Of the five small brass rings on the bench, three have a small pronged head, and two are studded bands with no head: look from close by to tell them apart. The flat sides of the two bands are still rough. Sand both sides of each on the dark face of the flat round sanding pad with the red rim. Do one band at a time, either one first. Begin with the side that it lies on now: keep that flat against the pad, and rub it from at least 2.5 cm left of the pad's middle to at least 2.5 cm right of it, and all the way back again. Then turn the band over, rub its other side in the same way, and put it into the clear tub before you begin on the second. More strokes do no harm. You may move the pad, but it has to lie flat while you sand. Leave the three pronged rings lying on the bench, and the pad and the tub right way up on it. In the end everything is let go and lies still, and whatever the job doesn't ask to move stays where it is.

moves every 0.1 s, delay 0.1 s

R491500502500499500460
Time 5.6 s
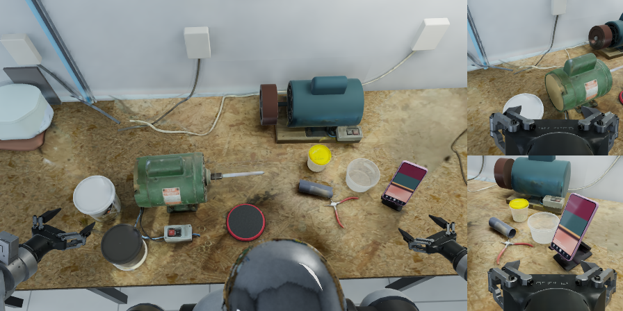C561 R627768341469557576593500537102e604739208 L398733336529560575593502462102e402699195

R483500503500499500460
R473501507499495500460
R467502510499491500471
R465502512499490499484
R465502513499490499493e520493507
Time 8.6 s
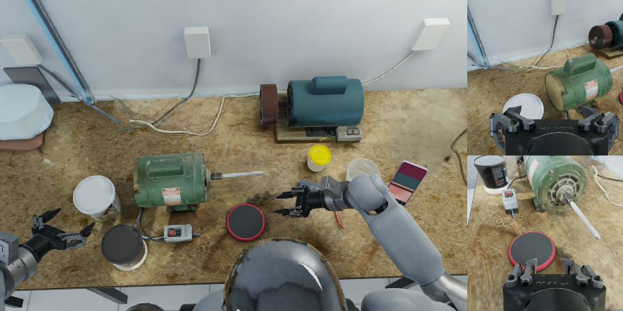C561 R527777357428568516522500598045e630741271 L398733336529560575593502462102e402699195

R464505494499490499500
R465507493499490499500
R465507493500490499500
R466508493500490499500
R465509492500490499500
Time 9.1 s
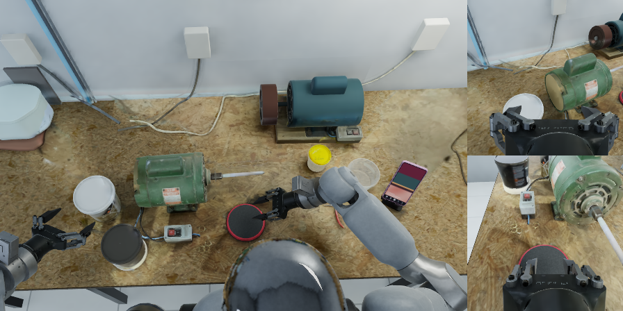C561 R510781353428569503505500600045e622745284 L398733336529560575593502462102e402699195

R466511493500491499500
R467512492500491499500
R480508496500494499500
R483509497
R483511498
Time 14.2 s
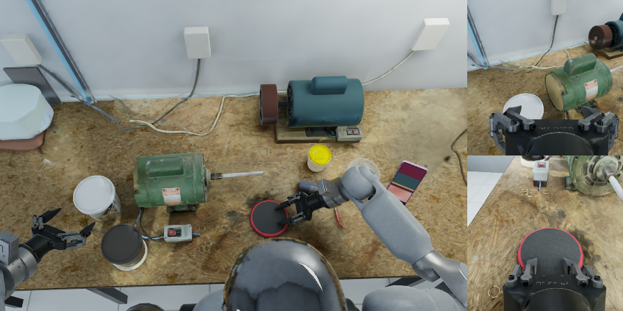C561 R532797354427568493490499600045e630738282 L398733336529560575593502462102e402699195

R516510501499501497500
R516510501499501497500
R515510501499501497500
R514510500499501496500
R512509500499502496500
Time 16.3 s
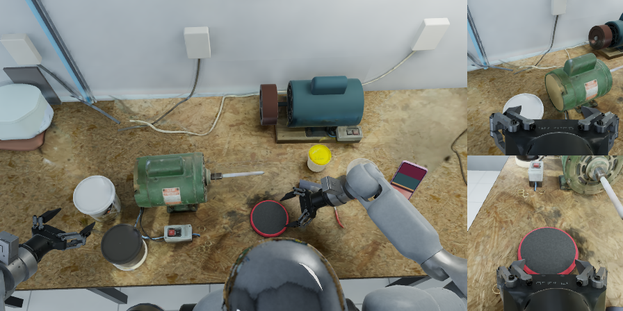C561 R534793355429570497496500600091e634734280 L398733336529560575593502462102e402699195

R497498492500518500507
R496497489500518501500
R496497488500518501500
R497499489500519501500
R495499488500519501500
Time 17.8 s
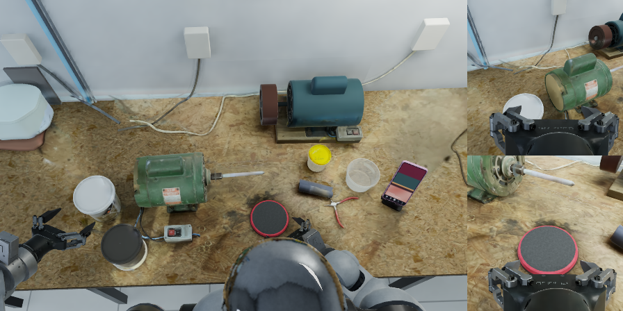C561 R532795346464567565587499549102e622742232 L398733336529560575593502462102e402699195

R495512495499511501500e484508492
R494518496e505501508
R501517502
R499513503
R497506506
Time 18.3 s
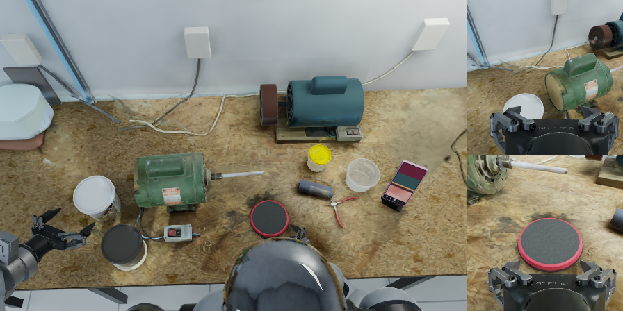C561 R530801345470567568591500540102e616745229 L398733336529560575593502462102e402699195

R496502507e507503516
R499500509e511501520
R503500512
R505500515
R507501517
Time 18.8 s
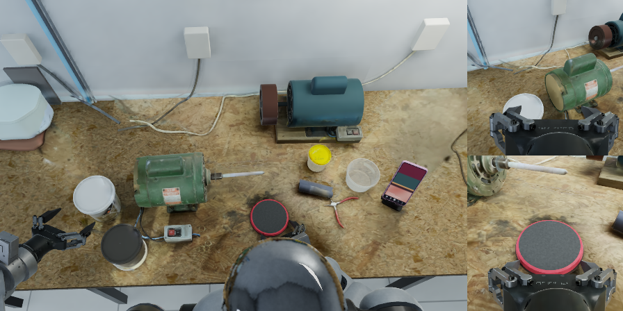C561 R529801350469567568591501541103e618747236 L398733336529560575593502462102e402699195

R510501521e512500524
R510501521e515498527
R509500515
R506501511
R505501510e511496517
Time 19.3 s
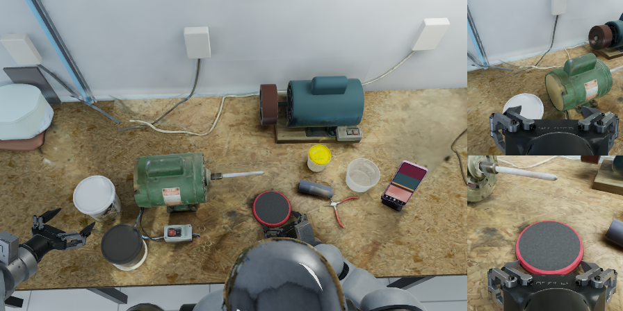C561 R532801357469567568591501541103e621747244 L398733336529560575593502462102e402699195

R506501511e514494521
R506501510
R505502506
R505502505e510493514
R505502506e513491518
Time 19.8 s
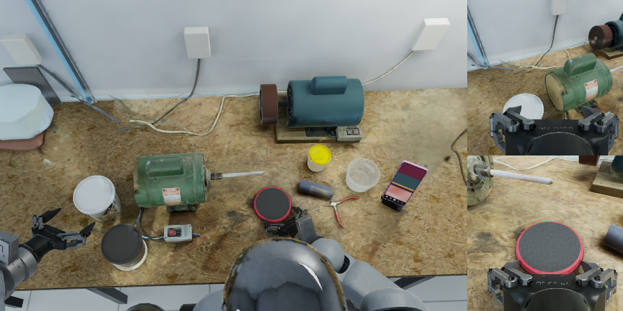C561 R533801361469567568591501541103e624746250 L398733336529560575593502462102e402699195

R506502507
R506502507
R505502505
R505502504e508493511
R505502502e508493511
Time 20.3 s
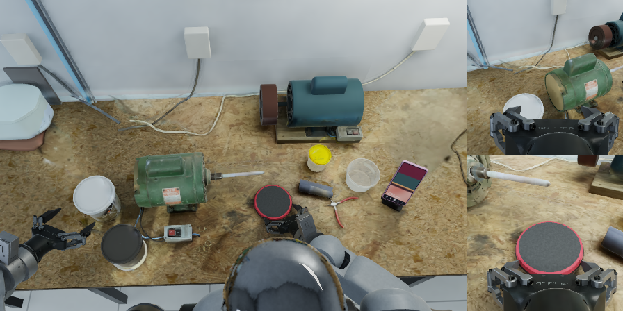C561 R533801363469567568591501541103e627744255 L398733336529560575593502462102e402699195

R504502502
R504503501
R504502501
R504502501
R504502501
R503502501
R503502501
R503502501
R503502501
R503502501
R503502500
R503502500
R503502501
R503497496
R503493491
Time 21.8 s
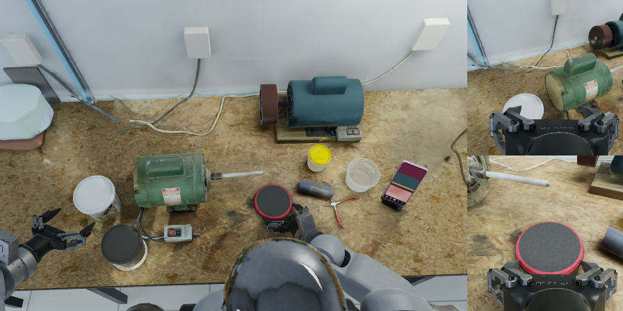C561 R534801363469567568591501541103e630742257 L398733336529560575593502462102e402699195

R497484485500494500500
R488476482500487502500e528469514
R490481489501491502500e521476514
R494490496501496501500
R492497496
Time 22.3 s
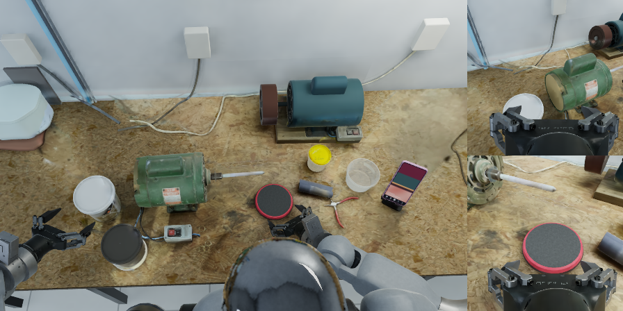C561 R535796359464567565587499549103e637734260 L398733336529560575593502462102e402699195

R493496497
R493496496
R493496496
R495497498
R497499499
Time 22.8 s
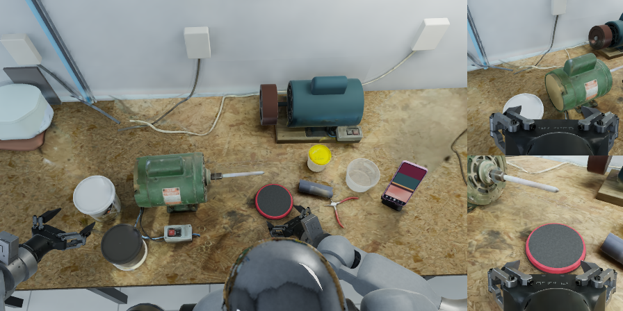C561 R533795358463567564587500550103e637734260 L398733336529560575593502462102e402699195

R498499499
hold
R492496497500497500460
R486494494500495500460
R478492491500489500460
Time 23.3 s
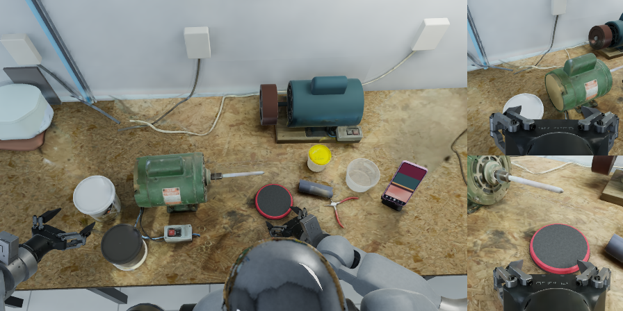C561 R531794357461567563585500552083e637734261 L398733336529560575593502462102e402699195

R472491487500483500462e509488525
R473492488500482499473e509486530
R473494489500482499486
R472496488500482499500
R474498489500482498500
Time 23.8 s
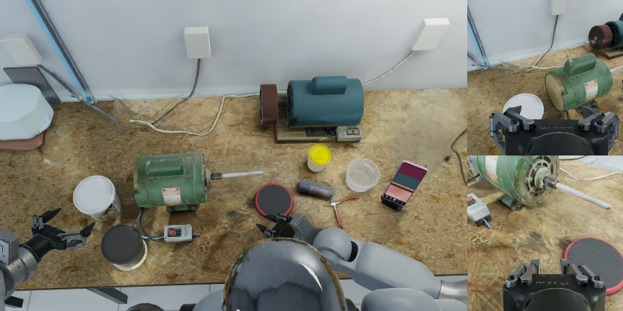C561 R515790348443568546563501577035e638730273 L398733336529560575593502462102e402699195

R472499488500482499500e497495533
R471499489500482499500e496494536
R472500489501482498500
R471499489501482499500
R471501488500482499500
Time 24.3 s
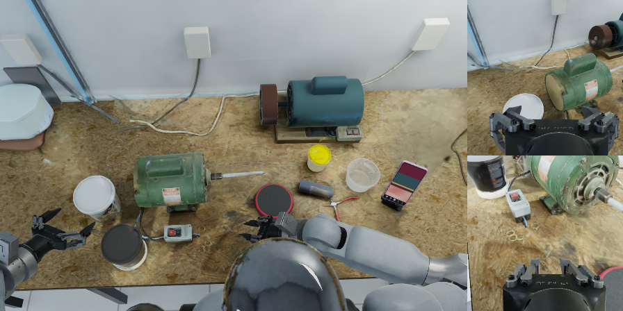C561 R501790341432569527537500593035e635729287 L398733336529560575593502462102e402699195

R471501490500482499500e485495540
R471502490500483499500e482493543
R471503491501482498500
R473505491501483499500
R477504494501487499500
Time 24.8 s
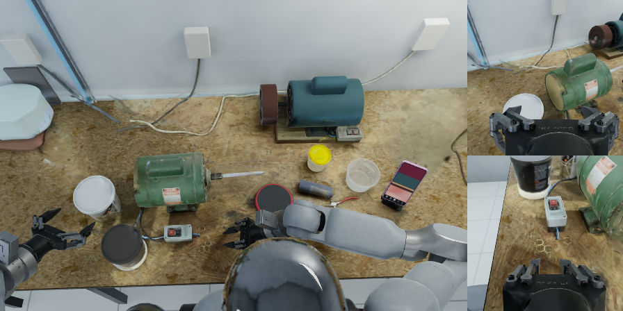C561 R485790333428569501502500600035e626728306 L398733336529560575593502462102e402699195

R483505495500490499500
R489503498500494500500e490490521
R492504501501496499500e492488519
R492504500501496499500
R490502498500496500500
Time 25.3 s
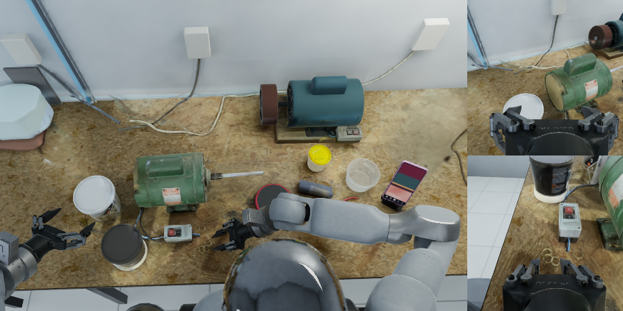C561 R479792331429570493490500600035e620725316 L398733336529560575593502462102e402699195

R493503498500497500500
R494502499501497500500e493491514
R494502499e493488515
R495502501501498499500
R495503499500497499500
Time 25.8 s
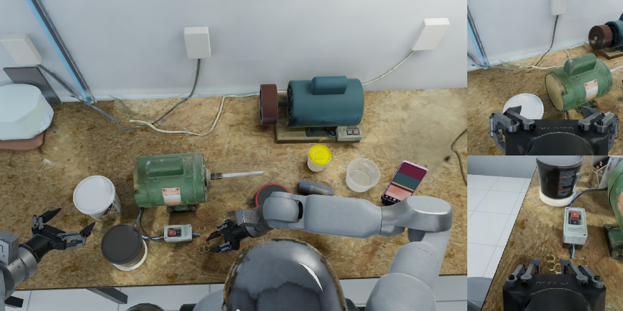C561 R476793329429570489485500599035e616723321 L398733336529560575593502462102e402699195

R495502500
R497501501
Re498494505
Re499494505
hold
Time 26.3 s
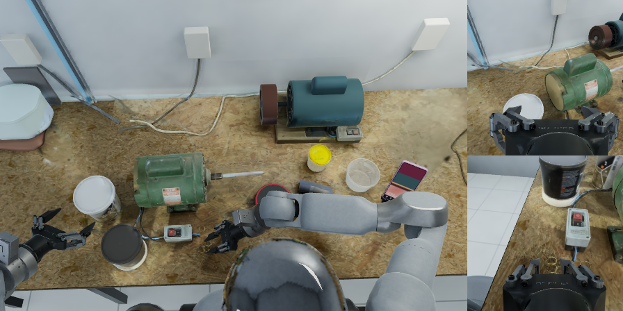C561 R474793329430570487483501599035e614722324 L398733336529560575593502462102e402699195

hold
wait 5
R494507500
R490512500
R490514499
R492512500
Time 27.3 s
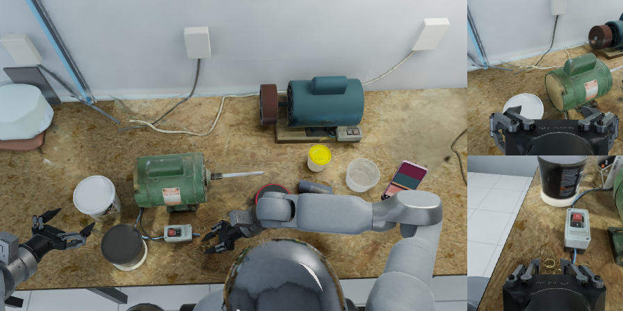C561 R471796329430570488483500599035e611722325 L398733336529560575593502462102e402699195

R494509500e492496508
R495507499e493493509
R499507500
R502506500
R503507500
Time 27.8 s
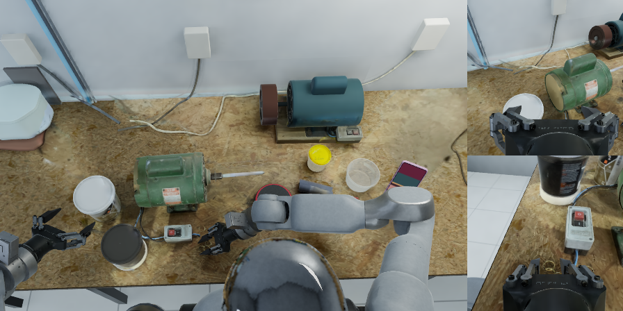C561 R469799329430570488483500599035e608722327 L398733336529560575593502462102e402699195

R503507500
R504507500e500493504
R503505500e500493505
R503503500
R502503500
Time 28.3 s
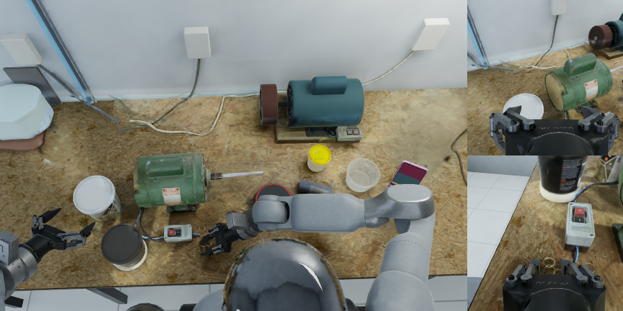C561 R469801329430570488483500599035e608721328 L398733336529560575593502462102e402699195

R502503500
R502503500
R502503500
R502503500
R502503500
R502502500
R502502500
R502502500
R502502500
R502502500
R502501500500500500495
R502500500500500500495
R502500499500500499495
R502500499500500499495
R501500498500500500495
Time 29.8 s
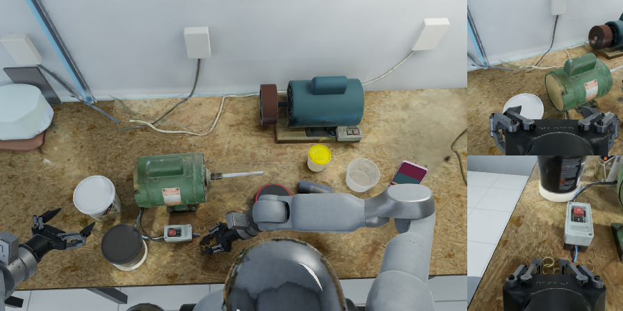C561 R470801330430570488483500599029e608720328 L398733336529560575593502462102e402699195

R501500498500499500495
R501500498500499500495
R500500498500500500495
R500500499500500500495
R500500499499500500495
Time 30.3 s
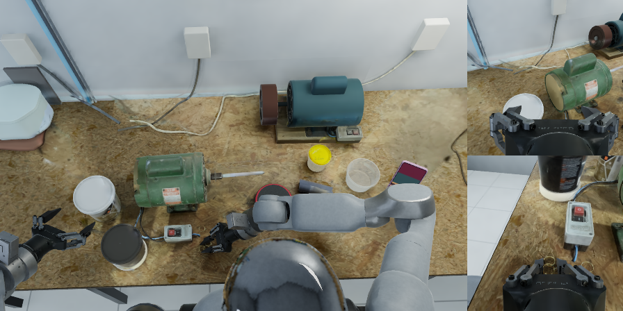C561 R470801329430571488483500599021e608720328 L398733336529560575593502462102e402699195

R500500499499500500495
R500500499500500500495
R500500499500500500495
R500500499500500500508
R500496499
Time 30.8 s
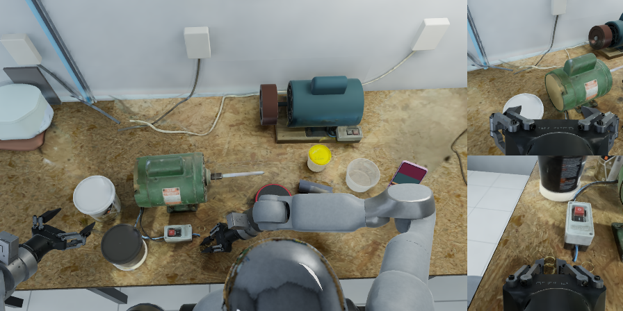C561 R470801329430570488483500599021e608720328 L398733336529560575593502462102e402699195

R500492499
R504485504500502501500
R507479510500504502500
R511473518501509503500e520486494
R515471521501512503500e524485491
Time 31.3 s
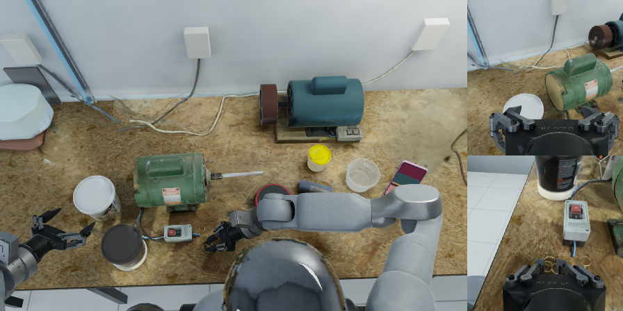C561 R474796332430571492490501600021e614718326 L398733336529560575593502462102e402699195

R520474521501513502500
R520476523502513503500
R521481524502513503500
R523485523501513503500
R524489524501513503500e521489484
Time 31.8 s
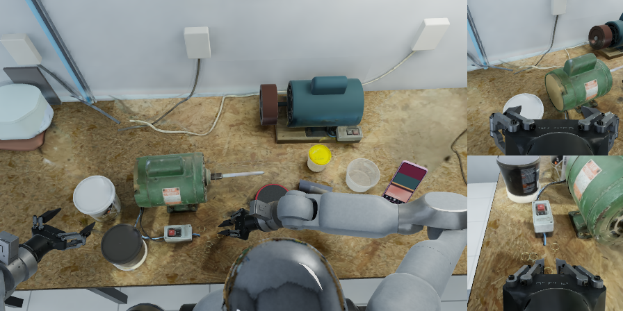C561 R486790343429570508512500599019e625714319 L398733336529560575593502462102e402699195

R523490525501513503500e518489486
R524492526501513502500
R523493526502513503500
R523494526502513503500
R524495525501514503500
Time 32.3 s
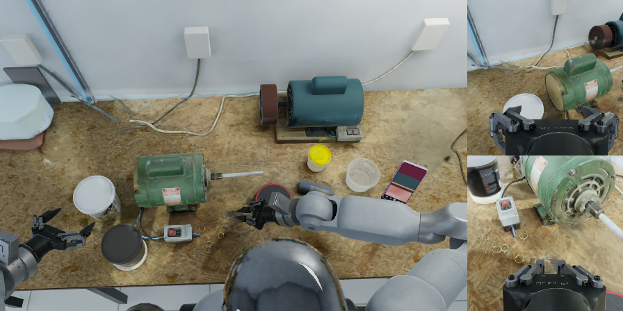C561 R499789355431568526535500594019e634711310 L398733336529560575593502462102e402699195

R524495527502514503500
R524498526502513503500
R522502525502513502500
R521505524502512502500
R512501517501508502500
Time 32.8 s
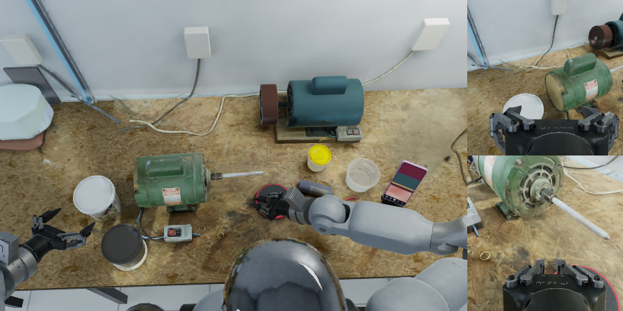C561 R513791367438566542556500583019e639711303 L398733336529560575593502462102e402699195

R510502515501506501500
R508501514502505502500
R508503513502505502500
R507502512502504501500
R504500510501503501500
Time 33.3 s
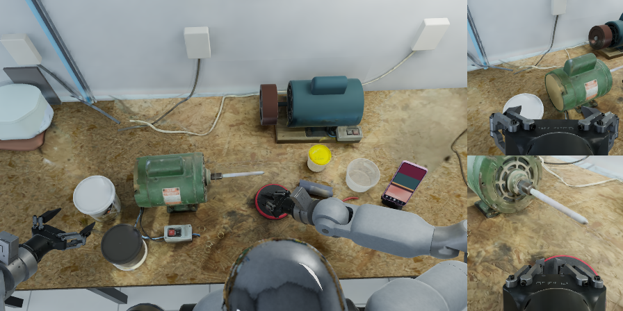C561 R518796372442565548564500577019e639712301 L398733336529560575593502462102e402699195

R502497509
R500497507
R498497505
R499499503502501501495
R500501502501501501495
